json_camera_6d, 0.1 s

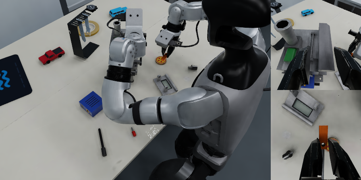R 120 -141 893, -16 76 63, -83 -44 33, 14. L -3 -183 760, 1 -41 91, 100 1 -1, 38. Camera 711, 0 -61 -79
{"right": {"position": [0.120, -0.141, 0.893], "rotation": [-0.529, 0.474, -0.704, -0.834, -0.444, 0.327], "gripper": 0.014}, "left": {"position": [-0.003, -0.183, 0.760], "rotation": [0.003, -0.914, -0.406, 1.000, 0.006, -0.006], "gripper": 0.038}}

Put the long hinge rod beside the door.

{"right": {"position": [0.116, -0.122, 0.879], "rotation": [-0.478, 0.503, -0.720, -0.868, -0.394, 0.301], "gripper": 0.000}, "left": {"position": [-0.011, -0.184, 0.748], "rotation": [-0.025, -0.900, -0.435, 1.000, -0.019, -0.019], "gripper": 0.039}}
